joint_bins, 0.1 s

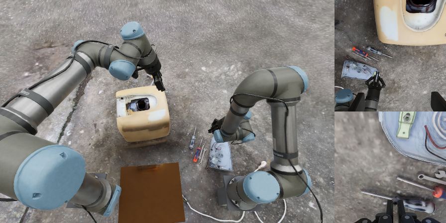R joints -79 -142 -134 14 117 104, 419 -316 110, 1 45 -89, -100 1 -1, 8. L joints -108 -91 -97 -72 73 239, 448 23 591, 6 -30 -95, 98 21 0, 87. Camera -109 -5 1257, 51 0 -86, 2 -100 1

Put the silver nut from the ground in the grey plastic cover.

114 122 123 132 129 112 1 128 128 128 128 128 128 255
